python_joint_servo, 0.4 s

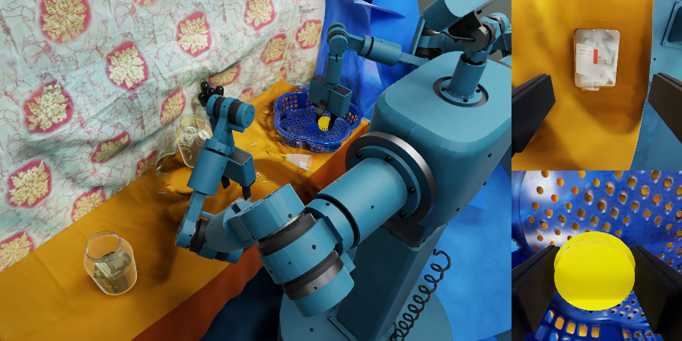R joints -36 67 39 -84 55 105 -49, 480 -267 65, 0 3 -100, 100 7 0, 46. L joints -124 -92 141 -109 -40 125 8, 413 185 110, -8 -10 -99, -98 -17 10, 71. Camera -227 669 1022, 52 -45 -72, -66 -75 0
right.servo_j([-0.632, 1.171, 0.679, -1.471, 0.955, 1.828, -0.863])
right.gripper.move(0.046)
left.servo_j([-2.161, -1.602, 2.462, -1.898, -0.693, 2.174, 0.136])
left.gripper.move(0.071)

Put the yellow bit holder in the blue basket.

right.servo_j([-0.647, 1.162, 0.656, -1.419, 0.922, 1.802, -0.906])
right.gripper.move(0.035)
left.servo_j([-2.133, -1.602, 2.555, -1.911, -0.603, 2.171, 0.143])
left.gripper.move(0.072)
